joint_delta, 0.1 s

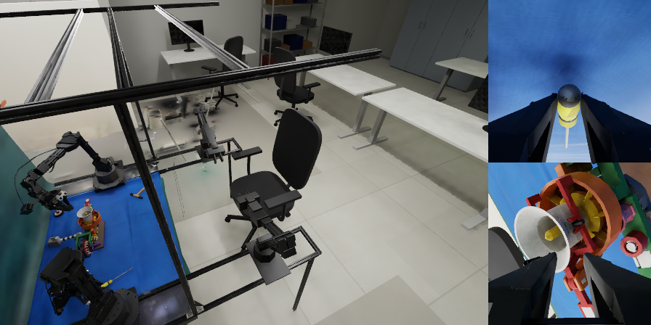R joints -30 16 -14 35 87 0, 119 -28 255, -50 30 -81, 68 -44 -58, 19. L joints 50 -5 64 -35 45 -27, 53 302 27, -47 -20 -86, 27 -96 8, 16. Camera -346 1033 1182, -32 -70 -63, -91 42 0

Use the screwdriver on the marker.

R468466536495432449510 L514474462509521519484
